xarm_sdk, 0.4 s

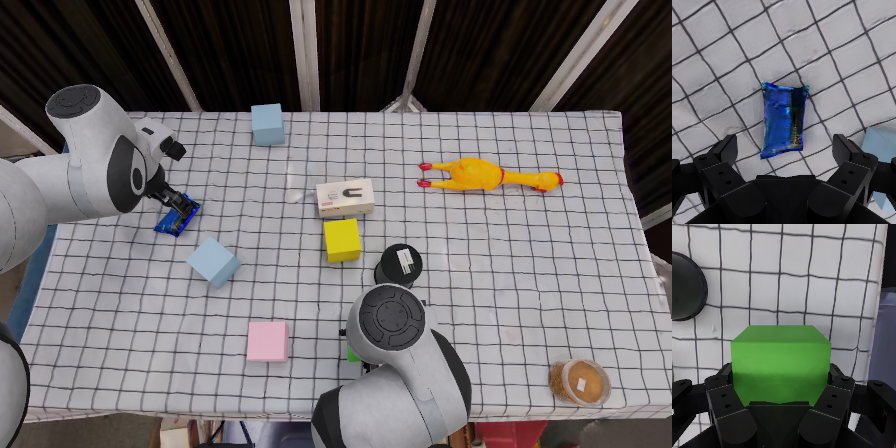R 291 -88 98, 2 -1 -100, -100 -3 -2, 66. L 571 324 85, 0 0 -100, -50 -87 0, 85. Camera 223 -22 838, 37 -1 -93, 0 -100 1
right.set_servo_cartesian([290.9, -87.9, 97.7, -179.0, -0.7, -88.5])
right.set_gripper_position(660)
left.set_servo_cartesian([571.5, 324.3, 85.2, -179.7, 0.0, -29.8])
left.set_gripper_position(847)

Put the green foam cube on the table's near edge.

right.set_servo_cartesian([294.8, -31.8, 80.0, -180.0, 0.0, -89.7])
right.set_gripper_position(259)
left.set_servo_cartesian([571.5, 324.2, 85.2, -179.7, 0.0, -29.8])
